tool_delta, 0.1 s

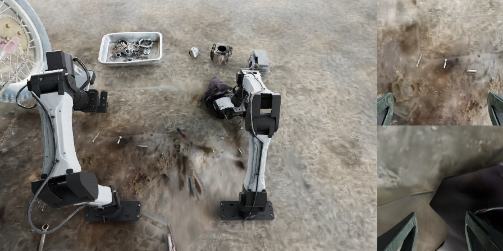R 203 890 649, -31 95 -4, -38 -9 92, 52. L -314 612 471, -2 90 44, 100 1 1, 98. Camera 923, 2 84 54, 100 -2 0

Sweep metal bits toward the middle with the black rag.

R500489512503501503499 L500500500
